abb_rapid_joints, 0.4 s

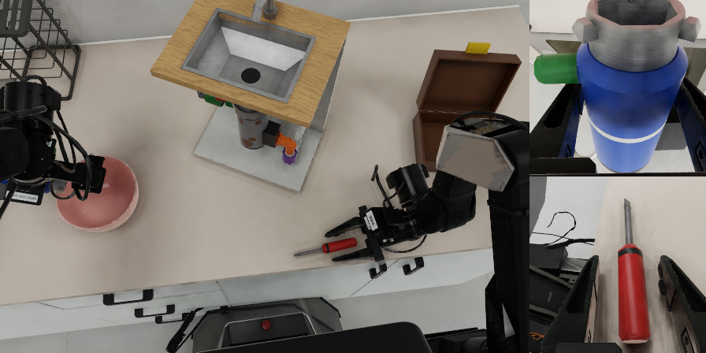R joints 9 142 -29 -32 70 -78, 233 -141 13, -8 94 -32, 100 8 -2, 42. L joints -8 114 -75 31 28 100, 387 365 157, 33 43 -84, -94 26 -24, 56. Camera 54 20 763, 41 -6 -91, -14 -99 0
T_ROB_R: MoveAbsJ [9.3,142.3,-28.7,-32.4,70.1,-77.8], vmax, fine, tool0;
T_ROB_R: g_MoveTo 41.9;
T_ROB_L: MoveAbsJ [-7.9,113.8,-75.2,31.3,27.7,99.6], vmax, fine, tool0;
T_ROB_L: g_MoveTo 55.8;

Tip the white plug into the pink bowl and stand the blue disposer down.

T_ROB_R: MoveAbsJ [12.7,132.9,-39.1,-5.3,61.7,-75.4], vmax, fine, tool0;
T_ROB_R: g_MoveTo 41.1;
T_ROB_L: MoveAbsJ [-20.0,116.7,-72.1,27.5,53.3,99.0], vmax, fine, tool0;
T_ROB_L: g_MoveTo 44.5;
